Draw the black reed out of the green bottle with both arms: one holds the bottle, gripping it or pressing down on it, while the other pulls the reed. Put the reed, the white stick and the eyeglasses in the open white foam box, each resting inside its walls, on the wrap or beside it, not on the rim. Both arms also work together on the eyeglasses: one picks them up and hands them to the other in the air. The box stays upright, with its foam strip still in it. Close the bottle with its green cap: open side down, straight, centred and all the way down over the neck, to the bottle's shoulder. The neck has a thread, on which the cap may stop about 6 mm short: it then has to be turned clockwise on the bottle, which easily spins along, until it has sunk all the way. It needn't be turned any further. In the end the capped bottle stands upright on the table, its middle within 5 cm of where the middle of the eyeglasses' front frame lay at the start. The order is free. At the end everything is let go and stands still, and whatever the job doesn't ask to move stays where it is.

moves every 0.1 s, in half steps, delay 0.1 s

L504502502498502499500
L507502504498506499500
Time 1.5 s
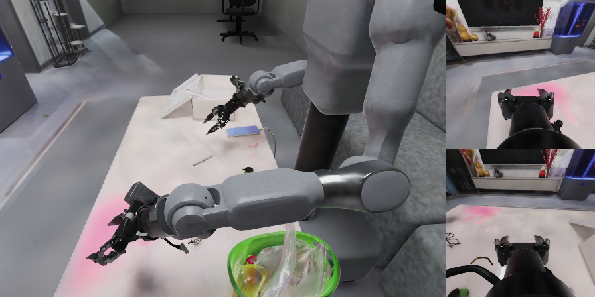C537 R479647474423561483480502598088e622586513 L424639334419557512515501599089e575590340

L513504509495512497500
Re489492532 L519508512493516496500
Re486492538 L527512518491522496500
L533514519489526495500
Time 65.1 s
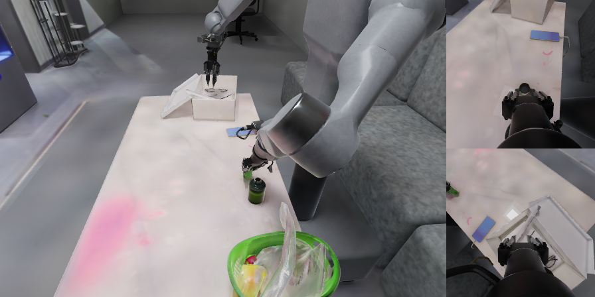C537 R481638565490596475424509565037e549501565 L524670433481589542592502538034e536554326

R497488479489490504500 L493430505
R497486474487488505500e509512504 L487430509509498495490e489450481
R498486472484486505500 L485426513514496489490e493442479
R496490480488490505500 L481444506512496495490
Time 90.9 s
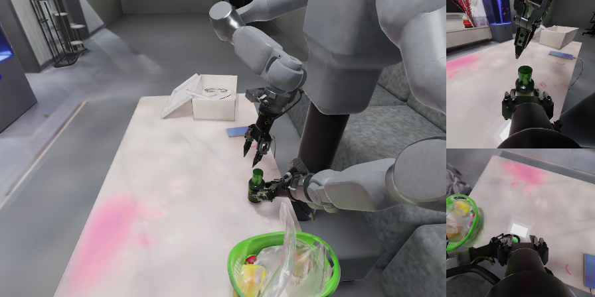C537 R520637412469594487459499591058e501546499 L528668406445563555571501570058e580553304

R480462555497484505500 L463454502503502504490
R480464559497486505500 L457452501
R481466557498486504500e510428574 L450450498501502503490
R482470549498488504500e511432563 L443448499501506503490
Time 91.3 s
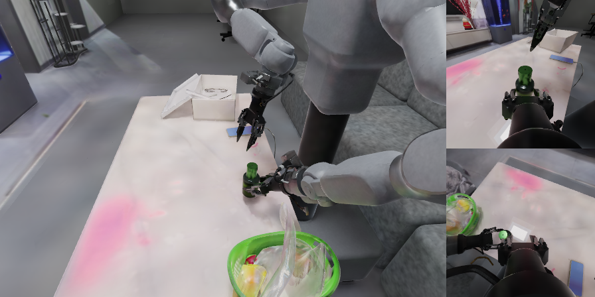C537 R515629423468593482449499586058e501534515 L522660406446563556572500569058e579548302

R484474541498488504500 L434446499501508503490
R490478538499490502500 L428448496502506505490
R491484527499494502500 L427456495502508505490
R494488517499494502500 L424464492501512503490
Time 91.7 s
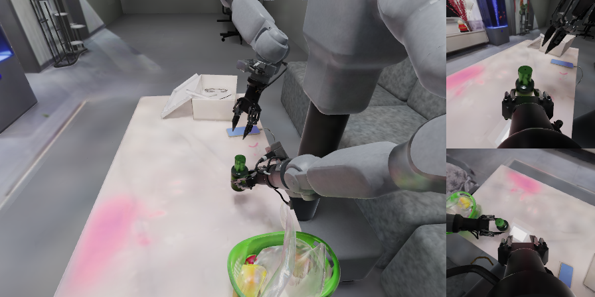C537 R512625431468592479443499582058e504524525 L513653406449562559576500565058e578543301

R497490516 L420468485500512504490
R497494510 L419478474500514504490e488498501
L424488469501516503490e485504504
L431492468498510504490
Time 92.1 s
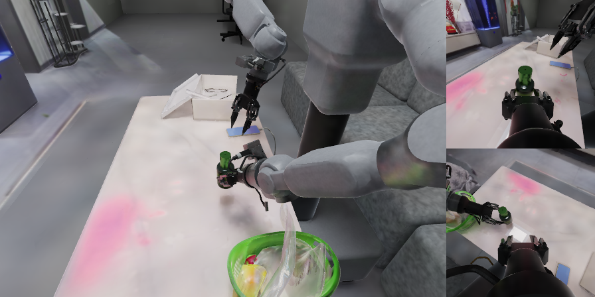C537 R511623434468592478441499581058e507521530 L499648403458562566584499555058e574541301

L442502460498512504490
L450512453501520503490
L451514449500514504490
L460520445498512504490
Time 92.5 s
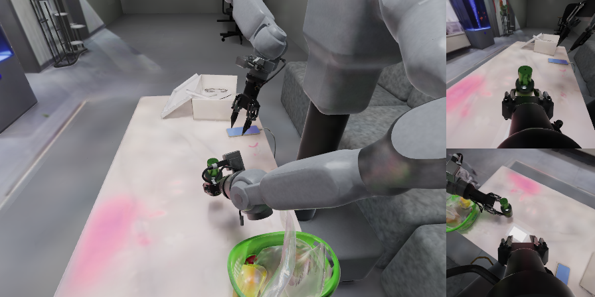C537 R511623434468592478441499581058e507521530 L490650396466562571590499544058e570542302

L475528446501516503490
L470532438498514504490
L475540438496514503490
L479540447499514502490
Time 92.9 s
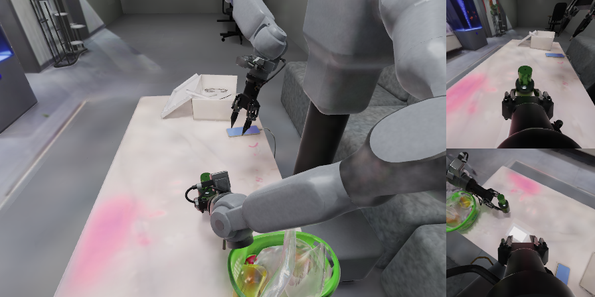C537 R511623434468592478441499581058e507521530 L487656386474562574594500533058e565545305

L484538452499510502490
L485532459499506502490
L488528470499506502490
L488524479
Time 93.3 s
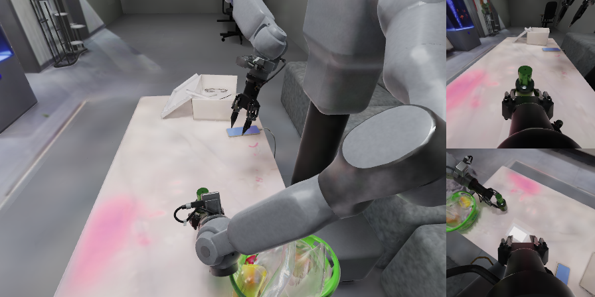C537 R511623434468592478441499581058e507521530 L485663378480562576597500525058e560550308

L491518482502502501490e495524515
L493514488e498522513
L489512490501500503490
L491510496
